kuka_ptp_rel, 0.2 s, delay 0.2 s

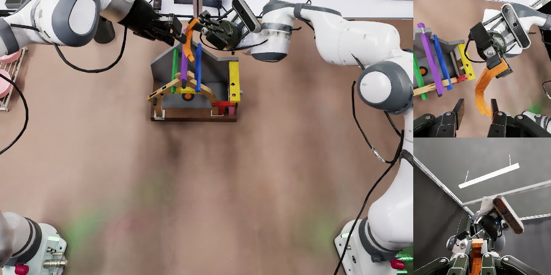R joints 6 47 30 -87 104 75 -135, 477 11 487, -39 63 67, 89 44 11, 14. L joints -57 -11 14 -115 -26 136 -12, 432 62 480, 15 -62 -77, -33 -76 56, 39. Camera -188 0 1147, 45 -2 -89, -1 -100 1

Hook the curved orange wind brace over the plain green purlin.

R: PTP_REL {A1 0.13, A2 0.36, A3 0.00, A4 0.43, A5 -0.08, A6 -0.08, A7 0.10}
R: GRIP(0.1)
L: PTP_REL {A1 -0.11, A2 0.62, A3 -0.08, A4 0.02, A5 -0.34, A6 0.57, A7 0.20}
L: GRIP(39.5)
